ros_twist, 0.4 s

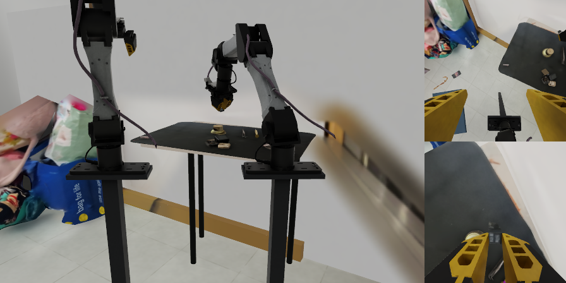R 520 -80 94, 36 9 -93, 53 -84 13, 19. L 273 277 319, 49 0 -87, 1 -100 0, 94. Camera -806 -43 312, 96 0 -27, 0 -100 0

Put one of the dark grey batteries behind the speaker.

right_twist: {linear: {x: 0.052, y: -0.019, z: -0.066}, angular: {x: 0.13, y: 0.04, z: -0.40}}
right_gripper: {position: 0.014}
left_twist: {linear: {x: 0.000, y: 0.000, z: 0.000}, angular: {x: 0.00, y: 0.00, z: 0.00}}
left_gripper: {position: 0.094}
